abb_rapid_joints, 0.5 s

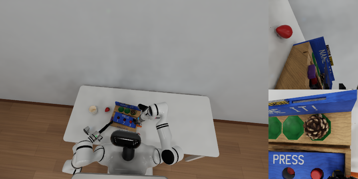R joints 106 97 -41 81 60 15 -30, 321 -35 74, 7 30 -95, -20 -93 -31, 0. L joints 16 -107 106 54 34 65 -114, 301 174 125, 74 -65 -14, -6 -28 96, 25. Camera -112 -28 1396, 51 1 -86, 4 -100 1
T_ROB_R: MoveAbsJ [105.9,97.1,-41.3,80.5,60.4,15.5,-29.7], vmax, fine, tool0;
T_ROB_R: g_MoveTo 0.0;
T_ROB_L: MoveAbsJ [15.8,-107.3,105.7,54.0,33.7,65.3,-114.1], vmax, fine, tool0;
T_ROB_L: g_MoveTo 25.1;

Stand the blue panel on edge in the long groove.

T_ROB_L: MoveAbsJ [12.8,-109.1,105.6,51.5,33.6,64.3,-113.8], vmax, fine, tool0;
T_ROB_L: g_MoveTo 26.0;
